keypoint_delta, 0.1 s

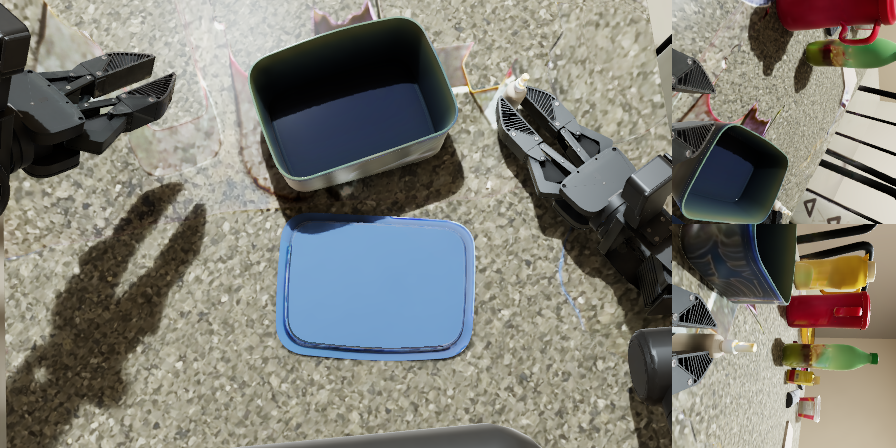R 222 862 349, -57 18 80, 81 0 58, 21. L -156 749 323, 63 54 56, 73 -14 -67, 27. Camera 894, 2 97 23, 100 -2 0

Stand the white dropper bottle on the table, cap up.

R499501501504500503493500496 L500500500504499497497500503
